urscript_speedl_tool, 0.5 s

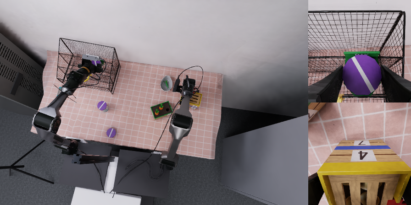R 218 1141 386, 12 99 -4, 30 0 95, 99. L -348 993 551, 15 68 72, 98 1 -21, 59. Camera 1212, 1 96 29, 100 -1 0

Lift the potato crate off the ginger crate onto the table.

speedl(in_tool([0.000, 0.004, -0.001, -0.01, 0.00, 0.00]), a=5) # right
rq_move(147) # right
speedl(in_tool([0.001, -0.002, -0.001, 0.00, 0.01, -0.01]), a=5) # left
rq_move(62) # left
